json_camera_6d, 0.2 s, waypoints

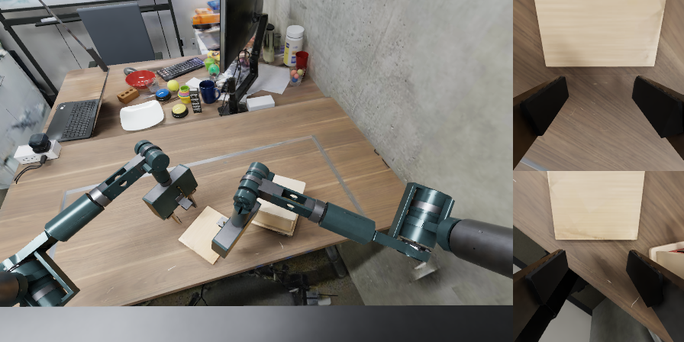R -71 203 732, -17 51 84, 55 -66 51, 64. L -237 138 818, 15 68 72, -55 66 -51, 67. Base. Camera 791, 0 -61 -79
{"right": {"position": [-0.071, 0.203, 0.732], "rotation": [-0.820, -0.547, 0.168, 0.547, -0.660, 0.515], "gripper": 0.064}, "left": {"position": [-0.237, 0.138, 0.818], "rotation": [0.823, 0.312, -0.474, -0.546, 0.663, -0.511], "gripper": 0.067}, "base": [0.000, 0.000, 0.000]}

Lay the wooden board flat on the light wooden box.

{"right": {"position": [-0.069, 0.211, 0.742], "rotation": [-0.823, -0.539, 0.179, 0.545, -0.661, 0.516], "gripper": 0.069}, "left": {"position": [-0.238, 0.141, 0.822], "rotation": [0.826, 0.315, -0.468, -0.544, 0.662, -0.515], "gripper": 0.067}, "base": [0.000, 0.000, 0.000]}
